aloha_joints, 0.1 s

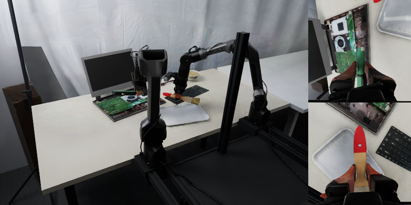R joints 43 111 -82 1 57 1, 300 -17 89, 12 9 -99, 67 -74 1, 25. L joints -19 95 -65 2 43 70, 369 192 137, 40 -6 -91, -92 -5 -40, 18. Camera -639 630 665, 78 -41 -48, -47 -88 0
[-0.328, 1.652, -1.136, 0.031, 0.749, 1.217, 0.18, 0.751, 1.938, -1.432, 0.009, 0.997, 0.016, 0.25]

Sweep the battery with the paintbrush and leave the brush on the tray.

[-0.316, 1.671, -1.144, 0.030, 0.778, 1.195, 0.00, 0.829, 2.033, -1.389, 0.017, 0.965, 0.006, 0.00]
